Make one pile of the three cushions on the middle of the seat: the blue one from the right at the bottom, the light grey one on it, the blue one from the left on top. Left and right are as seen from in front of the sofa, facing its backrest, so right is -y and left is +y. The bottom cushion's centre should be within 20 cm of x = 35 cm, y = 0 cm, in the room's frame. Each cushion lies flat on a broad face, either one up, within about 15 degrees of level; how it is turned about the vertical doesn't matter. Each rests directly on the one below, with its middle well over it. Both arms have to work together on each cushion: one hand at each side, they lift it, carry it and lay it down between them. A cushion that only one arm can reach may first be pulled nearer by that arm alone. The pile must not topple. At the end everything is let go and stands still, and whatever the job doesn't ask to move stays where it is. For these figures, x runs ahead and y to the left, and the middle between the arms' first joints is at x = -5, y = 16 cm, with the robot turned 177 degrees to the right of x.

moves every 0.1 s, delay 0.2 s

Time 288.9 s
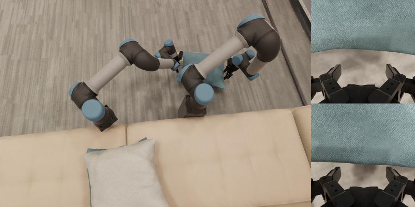C572 R655839425462591482525529592085 L557849448539584463476471407085

R477482497498503499500 L487483508498503497500
R477482496498503499500 L487483509498503497500
R481486497498503499500 L491485507499503498500
R481486497498503499500 L491485507499503498500
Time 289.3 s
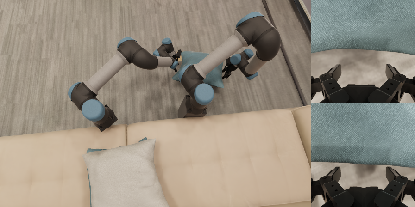C572 R651836424463591482528530591085 L554847449540583461473470409085

R481486497498503499500 L490485507499503498500
R479484497498503499500 L489485507499503497500
R478483497498503499500 L488484508499503497500
R477483497498503499500 L488484508499503497500
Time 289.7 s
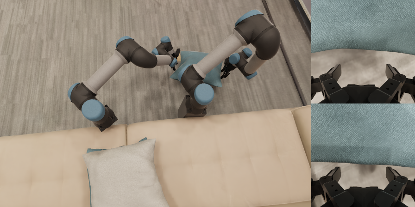C572 R648833423463591481530531590085 L551846450539582459471469410085

R477483497499502498500 L488484508499503497500
R477483497499502498500 L488484508499503497500
R477483497499503498500 L488484508499503497500
R481486498 L491486506499502497500
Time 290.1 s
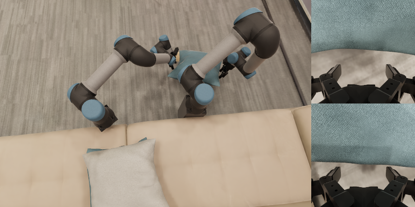C572 R642829422464591481533532589085 L547843452539581457468468411085

R481486498 L491486506499502497500
R480486498499502499500 L491485506499503497500
R479485497498502499500 L490485507499503497500
R478484497498503499500 L489484507499503497500
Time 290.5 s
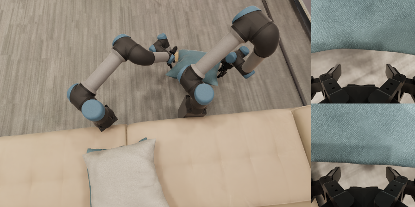C572 R639825421465592481536532588085 L544842453540580455465467412085

R477483497498503499500 L488484507499503497500
R477483497499503499500 L488484508499503497500
R477483497499503498500 L488484508499503497500
R477483497499503498500 L488484508499503497500
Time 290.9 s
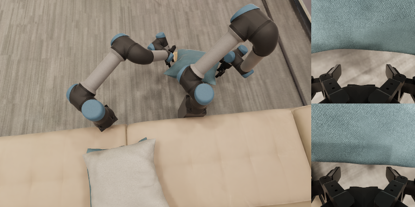C572 R634822421465592480538533586085 L540840454539579453463467413085

R481486498 L491486507499502497500
R481486498 L492486507500502497500
R481486498499502499500 L492485507500502497500
R479485497499503499500 L491484508500503497500
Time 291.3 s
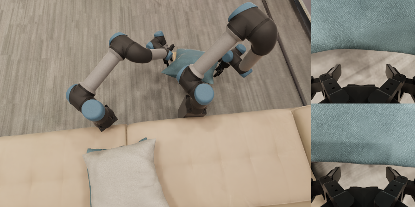C572 R630819420466592480540533585085 L537839455539578451460466415085

R478484497499503499500 L490484508500503497500
R477483496499503498500 L489484507499503497500
R477483497499503498500 L489484508499503497500
R477483497499503498500 L489484508499503497500
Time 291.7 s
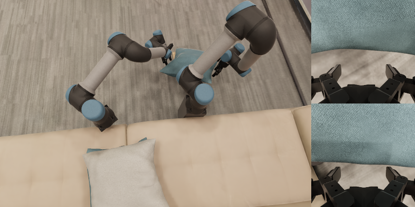C572 R626816419467592480543534584085 L534837456539577449458466416085

R477483497499503498500 L489484509500503497500
R481486498 L493485508500502497500
R481486497 L493485508500502497500
R481486497500502499500 L493485508500502497500
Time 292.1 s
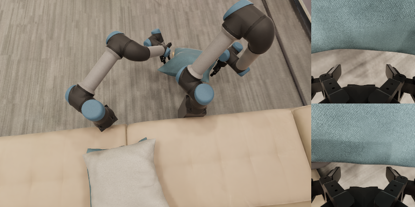C572 R621812418468593480545534582085 L530835457539576447455465418085

R480485497499502499500 L492484508500502497500
R478485497499503498500 L491484508500503496500
R477484496499503498500 L490483508500503496500
R477484496499503498500 L490483508500503496500
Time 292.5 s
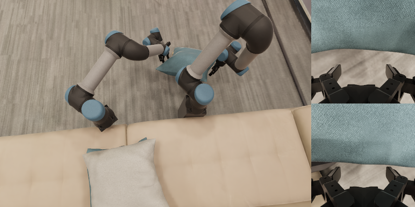C572 R617809418469593480547534581085 L528834458539575446453465419085

R477484496499503498500 L490483508500503496500
R477484496500503498500 L490483508500502497500
R481487497 L493485507501502497500
R481487497 L493485507501502497500
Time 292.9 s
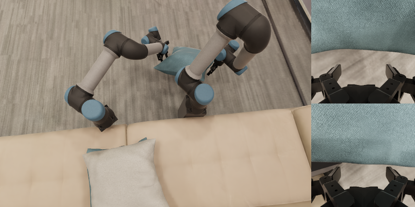C572 R613806417470593480550534580085 L525832459539573444451465420085

R481486497500502499500 L493485507501502497500
R479485496499502499500 L492485506500502497500
R478484496499503499500 L491485506500502497500
R477484495499503498500 L491484506500503497500
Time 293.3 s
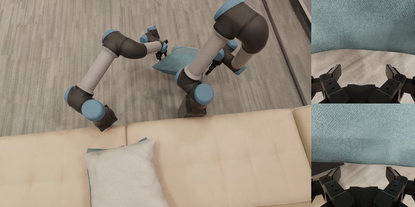C572 R609803416471594480552533579085 L522830460539573443449466421085

R477484495499503498500 L490484507500503497500
R477484495500503498500 L490484507500503496500
R477484495500503498500 L490484507500503496500
R481487496 L493485506500502497500
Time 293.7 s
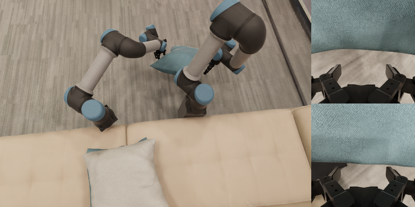C572 R604799415472594480554533577085 L519829461538572442446466423085

R481487496 L494485506501502497500
R481487495500502499500 L493485506501502497500
R480486495 L493484506501502497500
R478485494500502498500 L492484505501502497500
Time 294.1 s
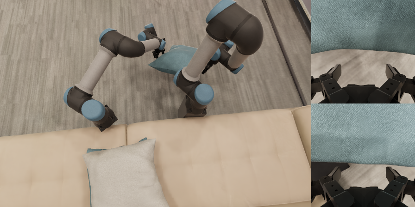C572 R601796414473594481556532576085 L516827461538571441444467424085

R477485494500502498500 L491484505500502497500
R477485494499503498500 L490484505500502497500
R477485494499503498500 L490484504500502497500
R477485494499503498500 L490484504500502496500
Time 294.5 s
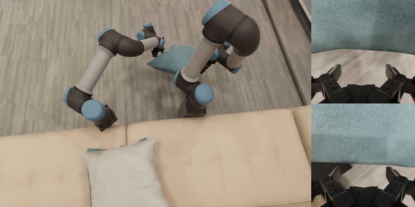C572 R596793413474595481558531575085 L514825462539570440442468425085

R481488495 L493486504501502497500
R481487494 L493486503501502497500
R481487494500502499500 L493486503501502497500
R479486493 L493485502501502497500
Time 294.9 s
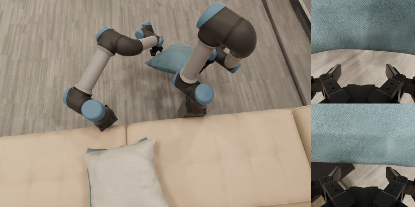C572 R592790412475595481561531573085 L511823463539569439440468426085

R478486493501502498500 L492485502500502497500
R477485492501503498500 L491485502500503497500
R477485492500503498500 L491484502500503497500
R477485492500503498500 L491484502500503497500
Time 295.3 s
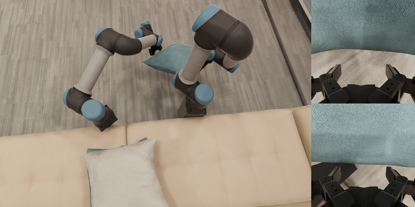C572 R588786411476595481562530572085 L509821463539569438438470427085

R477485492500503498500 L491484503501502497500
R482488494 L494485503501502497500
R482488494 L494485502501502497500
R481488493501502499500 L494485501501502497500
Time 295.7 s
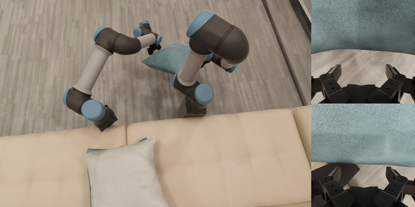C572 R584783409478596481564529571085 L506820463538568437436470429085

R480487492 L493485500501502497500
R479486491501502499500 L492484500501502497500
R478486491501502498500 L492484500501502497500
R478486490501502498500 L492484500501502497500
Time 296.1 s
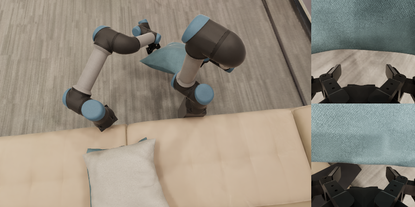C572 R580780408479596482566527570085 L504817463538567437434472430085

R478486490500503498500 L492484500501502497500
R478485490500503498500 L492484499501502497500
R482488492 L494486500501502497500
R482488492 L494486499501502497500
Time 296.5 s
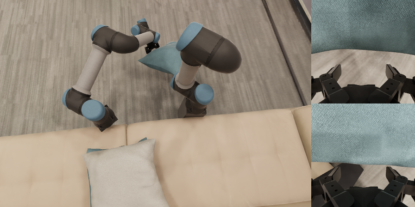C572 R576777406481597483568526569085 L502815463539567436433473431085

R482489491501502499500 L494485499501502497500
R481488490 L493484498501502497500
R480487489501502498500 L493484498501502497500
R480486489501502498500 L493483497501502497500
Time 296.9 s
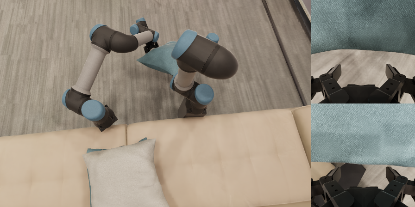C572 R572774404482597483570525567085 L500813462539566436431475432085

R480486488501502498500 L493483497501502497500
R480486488501502498500 L493483497501502497500
R480486488501502498500 L493483497501502497500
R483489490 L494485498501502497500
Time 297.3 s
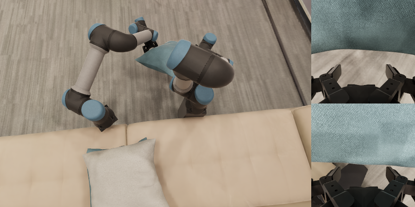C572 R568770401483597484571523566085 L498811462539566436429477433085

R484490490501502499500 L495486497501502497500
R485491490 L496486497501501498500
R486491490501502499500 L496486497501501498500
R486491491 L496486497
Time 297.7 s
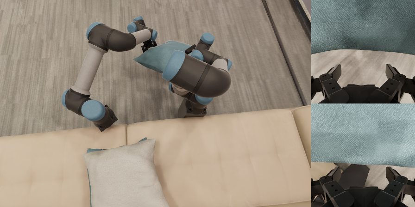C572 R564768399484598485573522565085 L496809461539566435428478435085

R487492491501501499500 L496486497501501498500
R488493492501501499500 L497487497
R488493492 L497488498501501498500
R489494493501501499500 L498488498
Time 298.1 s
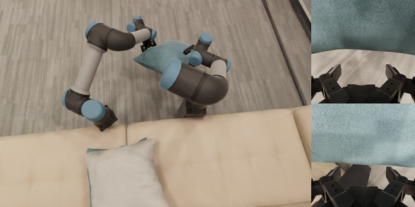C572 R562765397485598486574520565085 L494807460539566435427479435085

R490494493 L498489498501501498500
R491495494 L499489498
R492496494 L499490498
R492496495501501499500 L499490498
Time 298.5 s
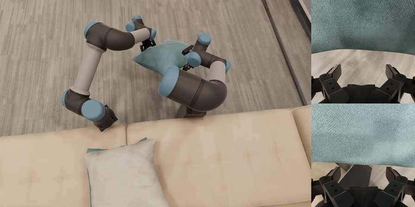C572 R560764396486598486574519564085 L493806459539565435426480436085

R493497495 L499490499501501498500
R493497496 L500491499
R494497496 L500491499
R494498496 L500491499
